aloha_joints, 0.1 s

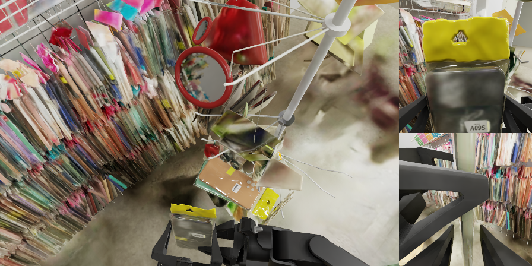R joints 13 1 28 -91 -4 31 2, 252 112 702, 49 86 -12, 83 -51 -24, 33. L joints -26 -24 -17 112 12 -7 8, 280 129 765, 86 -51 -5, -52 -86 0, 83. Camera 186 153 1380, 41 -17 -90, -39 -92 0
[-0.454, -0.427, -0.297, 1.947, 0.205, -0.127, 0.143, 0.83, 0.233, 0.019, 0.486, -1.585, -0.076, 0.544, 0.039, 0.33]

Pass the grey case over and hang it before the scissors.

[-0.454, -0.427, -0.297, 1.947, 0.205, -0.127, 0.143, 0.77, 0.224, 0.020, 0.500, -1.577, -0.071, 0.524, 0.037, 0.34]
